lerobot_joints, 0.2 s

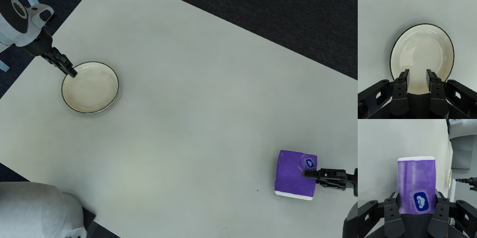R joints -17 39 -12 -109 45 89 63, 448 -307 58, -26 85 -45, -13 43 89, 49. L joints 31 8 6 -140 -27 130 17, 370 456 99, 2 -41 -91, -6 -91 41, 30. Camera 145 -58 924, 29 17 -94, 50 -87 0
{"right_j1.pos": -16.8, "right_j2.pos": 39.4, "right_j3.pos": -11.6, "right_j4.pos": -109.4, "right_j5.pos": 45.0, "right_j6.pos": 89.5, "right_j7.pos": 63.0, "right_grip.pos": 57, "left_j1.pos": 31.1, "left_j2.pos": 7.5, "left_j3.pos": 6.3, "left_j4.pos": -139.9, "left_j5.pos": -27.5, "left_j6.pos": 129.6, "left_j7.pos": 16.8, "left_grip.pos": 35}

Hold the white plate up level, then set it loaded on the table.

{"right_j1.pos": -16.8, "right_j2.pos": 39.4, "right_j3.pos": -11.6, "right_j4.pos": -109.4, "right_j5.pos": 45.0, "right_j6.pos": 89.5, "right_j7.pos": 63.0, "right_grip.pos": 11, "left_j1.pos": 32.9, "left_j2.pos": 12.5, "left_j3.pos": 7.8, "left_j4.pos": -133.3, "left_j5.pos": -26.8, "left_j6.pos": 124.9, "left_j7.pos": 16.3, "left_grip.pos": 35}
